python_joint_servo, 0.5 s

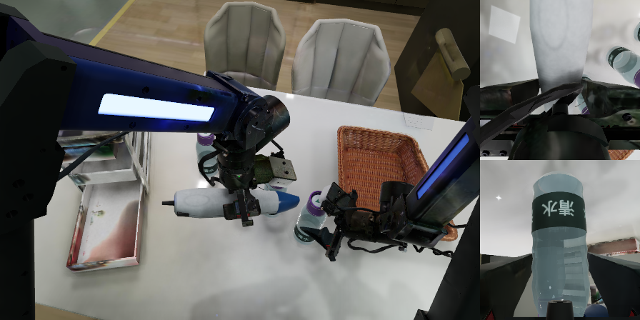R joints -15 127 32 25 -54 -63, 293 -179 84, 37 74 -56, -87 48 6, 55. L joints -46 116 80 -50 1 36, 273 -12 193, 1 -5 -100, 98 18 0, 54. Camera -2 -8 693, 60 -1 -80, 2 -100 3
right.servo_j([-0.268, 2.218, 0.554, 0.436, -0.937, -1.102])
right.gripper.move(0.055)
left.servo_j([-0.809, 2.025, 1.389, -0.870, 0.018, 0.628])
left.gripper.move(0.054)

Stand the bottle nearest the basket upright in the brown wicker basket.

right.servo_j([-0.277, 2.326, 0.990, -0.525, -0.996, -1.905])
right.gripper.move(0.041)
left.gripper.move(0.014)
